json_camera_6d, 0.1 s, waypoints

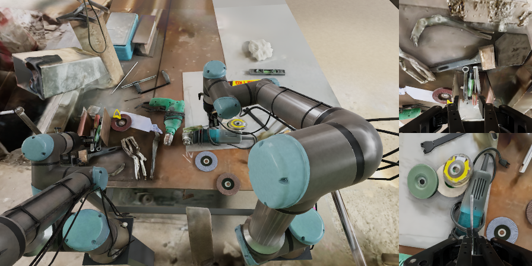R 53 -38 1030, 1 55 83, 21 81 -54, 5. L -476 26 990, -2 -6 100, -100 5 -2, 39. Camera 969, -1 -55 -83
{"right": {"position": [0.053, -0.038, 1.030], "rotation": [0.977, -0.182, 0.110, 0.212, 0.814, -0.541], "gripper": 0.005}, "left": {"position": [-0.476, 0.026, 0.990], "rotation": [0.046, 0.997, 0.058, -0.999, 0.047, -0.018], "gripper": 0.039}}

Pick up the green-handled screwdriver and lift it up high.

{"right": {"position": [0.018, -0.007, 1.003], "rotation": [0.969, -0.211, 0.129, 0.248, 0.806, -0.537], "gripper": 0.000}, "left": {"position": [-0.476, 0.025, 0.989], "rotation": [0.042, 0.998, 0.052, -0.999, 0.043, -0.020], "gripper": 0.039}}
